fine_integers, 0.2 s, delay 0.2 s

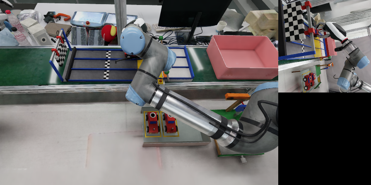R 808 -89 259, 0 -5 -100, 100 -2 1, 48, tips -19 107 197, -18 169 198, -17 126 121, -38 126 106, -58 118 91. L 772 412 476, 5 -99 15, 100 5 0, 55, tips 6 101 198, 2 170 198, 8 123 121, 30 123 107, 51 116 93. Camera 183 -26 823, 52 -8 -85, -7 -100 5
80802,-8898,25920,22166,21702,-507,4806,-1944,10686,19737,-1751,16910,19778,-1671,12603,12130,-3812,12560,10637,-5829,11840,9068,77162,41186,47615,10584,11174,-12431,5470,606,10104,19769,231,16954,19839,754,12349,12073,2987,12308,10715,5103,11599,9277

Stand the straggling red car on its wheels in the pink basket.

80702,-8745,25658,22218,21723,-582,5858,-1950,10733,19721,-1759,16860,19765,-1664,12609,12119,-3806,12564,10628,-5830,11840,9069,77172,41192,47626,10587,11165,-12424,5848,616,10187,19745,242,16901,19828,754,12349,12072,2983,12312,10707,5102,11600,9276
